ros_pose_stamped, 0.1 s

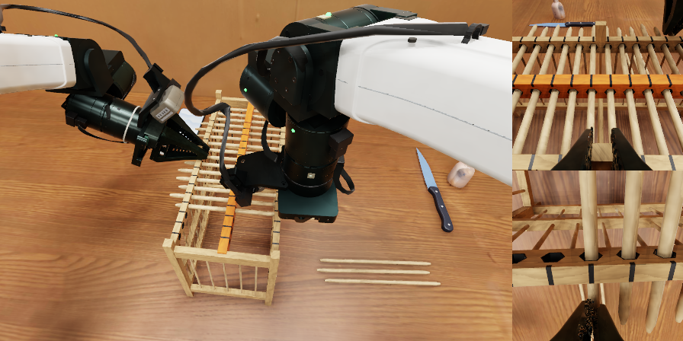R 251 -85 173, 6 -6 -100, 100 -3 6, 5. L 351 80 187, -4 -91 -42, -100 4 0, 12. Camera 23 -31 523, 66 3 -75, 7 -100 2
right_pose: {position: {x: 0.2513, y: -0.0852, z: 0.1733}, orientation: {x: 0.716, y: 0.697, z: 0.002, w: 0.042}}
right_gripper: {position: 0.0047}
left_pose: {position: {x: 0.3506, y: 0.0799, z: 0.1868}, orientation: {x: 0.584, y: -0.606, z: 0.374, w: 0.390}}
left_gripper: {position: 0.0120}

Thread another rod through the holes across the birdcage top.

right_pose: {position: {x: 0.2520, y: -0.0643, z: 0.1723}, orientation: {x: 0.717, y: 0.696, z: 0.017, w: 0.021}}
right_gripper: {position: 0.0000}
left_pose: {position: {x: 0.3517, y: 0.0796, z: 0.1807}, orientation: {x: 0.586, y: -0.605, z: 0.367, w: 0.394}}
left_gripper: {position: 0.0000}
